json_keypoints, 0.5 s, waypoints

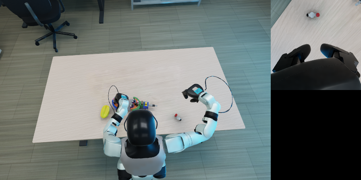R 280 -308 222, -1 1 -100, 70 72 0, 20, tips -11 68 125, -10 95 123, -47 42 56. L 319 138 63, -30 35 -89, 90 -20 -39, 86, tips 17 30 126, 19 131 131, 46 40 54. Camera -112 27 1105, 47 -1 -88, -5 -100 -2
{"right": {"points": [280.8, -309.0, 341.6, 265.9, -322.8, 221.6, 294.0, -293.9, 221.6], "thumb": [-10.6, 68.1, 125.2], "index": [-9.7, 95.4, 123.1], "middle": [-46.9, 42.4, 55.7]}, "left": {"points": [355.4, 95.5, 169.1, 366.9, 127.3, 42.4, 271.8, 148.6, 83.2], "thumb": [17.5, 30.3, 125.7], "index": [19.5, 131.1, 130.8], "middle": [45.8, 39.6, 54.2]}}

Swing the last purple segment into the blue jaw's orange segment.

{"right": {"points": [280.6, -309.1, 341.4, 263.7, -325.0, 221.4, 296.1, -291.7, 221.5], "thumb": [-10.6, 68.2, 125.2], "index": [-9.6, 95.2, 123.1], "middle": [-46.9, 42.4, 55.5]}, "left": {"points": [349.3, 81.3, 169.0, 365.6, 111.8, 41.6, 266.2, 136.2, 82.4], "thumb": [17.4, 30.8, 125.8], "index": [19.3, 130.3, 131.0]}}
